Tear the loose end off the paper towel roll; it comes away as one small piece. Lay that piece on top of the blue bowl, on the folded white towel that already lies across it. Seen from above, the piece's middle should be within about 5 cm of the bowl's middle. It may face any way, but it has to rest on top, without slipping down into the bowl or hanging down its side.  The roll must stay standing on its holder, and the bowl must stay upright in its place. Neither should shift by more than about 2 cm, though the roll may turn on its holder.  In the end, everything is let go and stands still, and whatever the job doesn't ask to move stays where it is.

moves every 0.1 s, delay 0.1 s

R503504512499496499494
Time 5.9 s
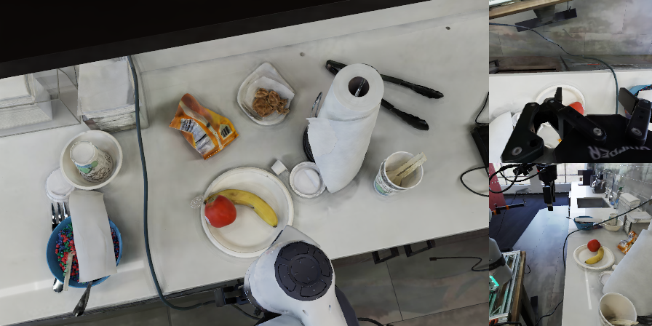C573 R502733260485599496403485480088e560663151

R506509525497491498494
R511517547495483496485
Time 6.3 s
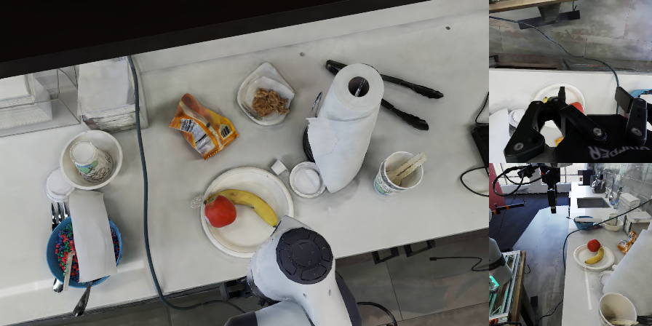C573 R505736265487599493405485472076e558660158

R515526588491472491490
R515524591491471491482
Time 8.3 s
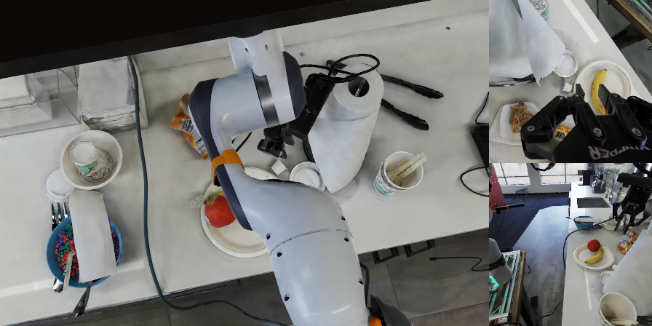C573 R521748335524593474454487412033e529673237

hold
hold
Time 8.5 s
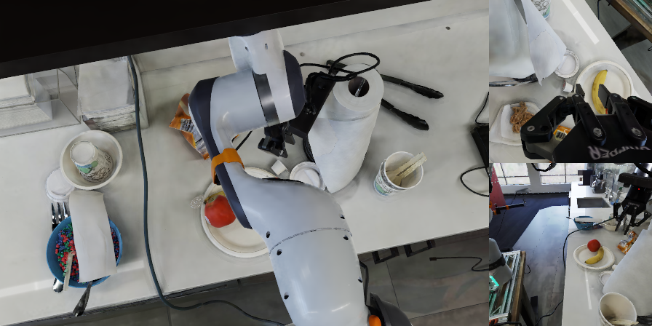C573 R521749336525593474454487412033e528673237

hold
hold
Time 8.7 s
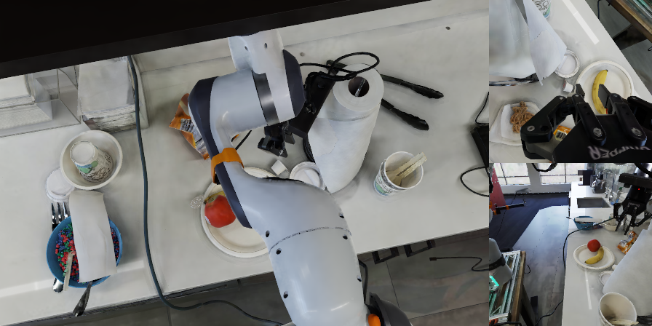C573 R521749336525593474454487412033e528673238

hold
R506500512
R511500525500499500500
R516500536500498500500
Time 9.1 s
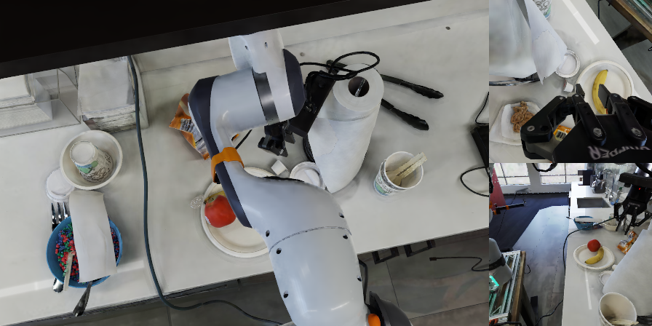C573 R521748337525593474454487412033e528674238

R516502541
R513503537
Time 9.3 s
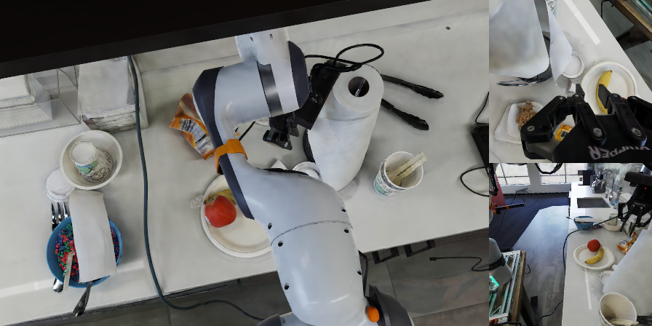C573 R525748342525593474455487412033e529678243

R511503529499498499500
R510502523499499498500
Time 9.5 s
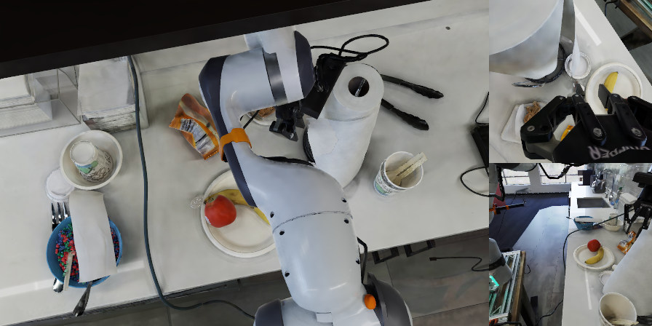C573 R527748346526593474455487411033e529682246

R510501514499499497500
R511500508500499497500
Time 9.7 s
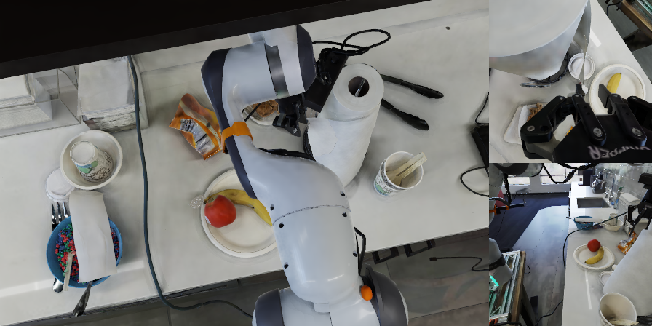C573 R529748348527592473456487411033e529685249

R511499504500499497500
R509498501
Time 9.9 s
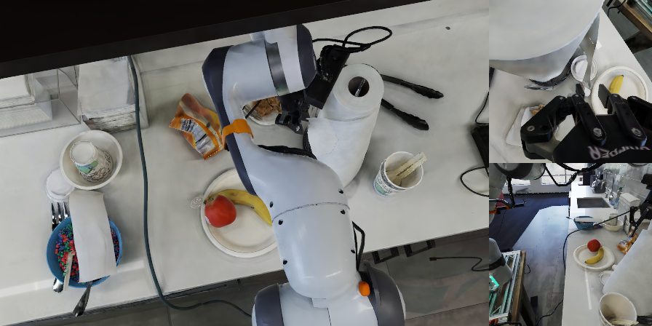C573 R530749349528592472456487411033e529687251

R508498499499500498493
R508499498499500498493
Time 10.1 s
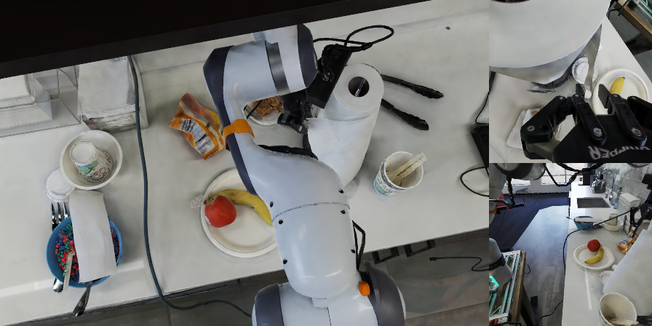C573 R532749349529591472456487411032e529687251

R509499497499499497494
R507500499
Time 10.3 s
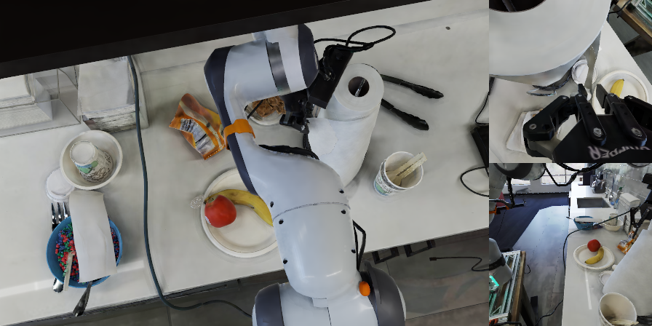C573 R533748348531591471456487411026e529687251

R505500499500499499495
R504501498500500500495
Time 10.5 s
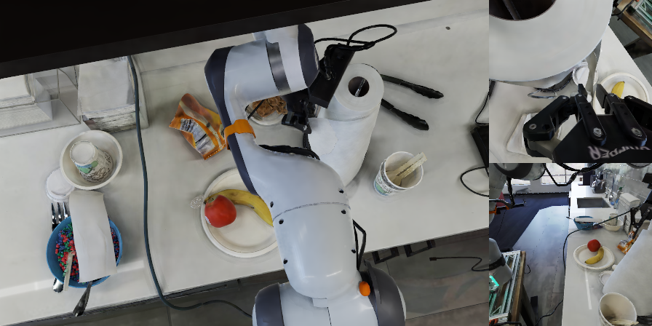C573 R534748348531591472456487411026e529687251

R503501498500500500474
R503501498500500500478
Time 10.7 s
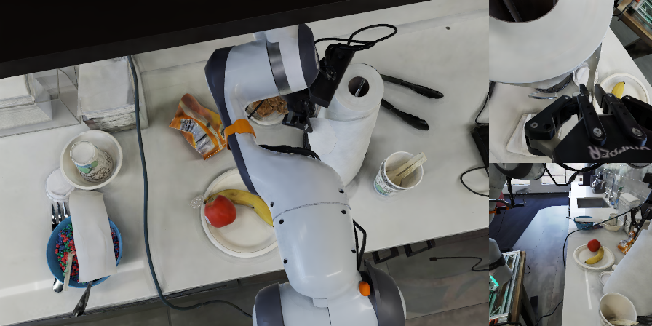C573 R534748348532591471456487411019e529687251

R502501498500500500481
R501501498500500500492
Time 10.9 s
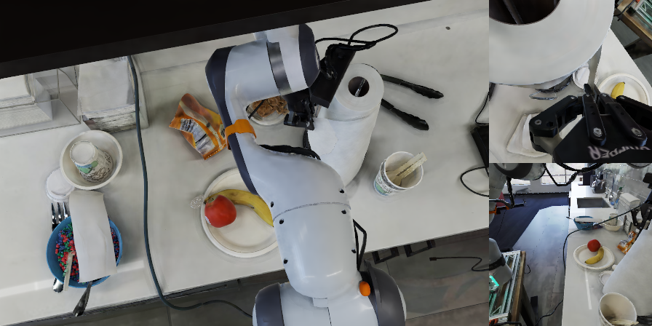C573 R534748348532590471456487411005e529687251

R501501498
R501501498
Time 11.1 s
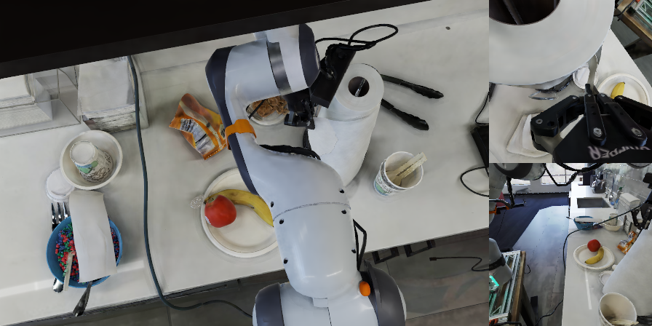C573 R535748348532590471456487411003e529687251

R501501498
R501501498
R500501498
